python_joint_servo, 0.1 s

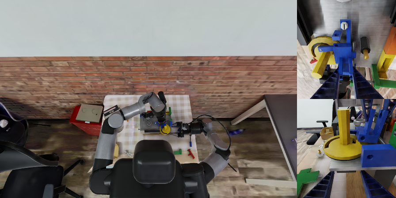R joints -39 -56 59 -52 -161 81 143, 333 -169 131, -1 98 -18, 100 1 -1, 51. L joints -102 20 -78 -59 111 73 -60, 380 -128 216, -13 -26 -96, 99 0 -13, 24. Camera 25 -4 1296, 45 0 -89, -1 -100 0
right.servo_j([-0.684, -0.980, 1.021, -0.911, -2.812, 1.422, 2.495])
right.gripper.move(0.051)
left.servo_j([-1.778, 0.353, -1.369, -1.024, 1.940, 1.268, -1.050])
left.gripper.move(0.024)

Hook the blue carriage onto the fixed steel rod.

left.servo_j([-1.781, 0.380, -1.381, -1.098, 1.907, 1.231, -1.096])
left.gripper.move(0.018)
